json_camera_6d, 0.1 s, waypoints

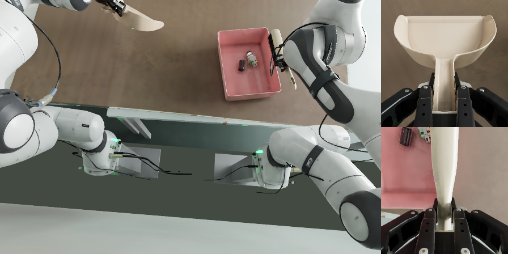R 366 -226 815, 2 22 98, 99 -12 1, 21. L -286 -451 830, 7 0 100, 86 51 -6, 29. Camera 926, 1 -26 -97
{"right": {"position": [0.366, -0.226, 0.815], "rotation": [-0.122, -0.968, 0.221, 0.992, -0.123, 0.008], "gripper": 0.021}, "left": {"position": [-0.286, -0.451, 0.830], "rotation": [0.512, -0.858, -0.034, 0.856, 0.513, -0.059], "gripper": 0.029}}

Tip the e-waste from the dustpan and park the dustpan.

{"right": {"position": [0.317, -0.243, 0.820], "rotation": [-0.110, -0.960, 0.256, 0.994, -0.105, 0.036], "gripper": 0.000}, "left": {"position": [-0.337, -0.455, 0.844], "rotation": [0.388, -0.919, -0.071, 0.919, 0.391, -0.043], "gripper": 0.000}}
